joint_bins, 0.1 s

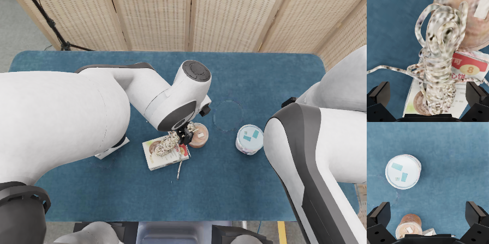R joints -1 -41 0 -154 0 113 45, 329 -255 309, 1 0 -100, -100 2 -1, 85. L joints -1 10 -30 -137 13 133 -37, 386 32 105, -14 18 -97, -76 -65 -1, 85. Camera 147 -14 850, 35 2 -94, 9 -100 1

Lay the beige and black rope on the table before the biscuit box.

128 128 128 128 128 128 128 255 127 130 129 128 130 130 127 255
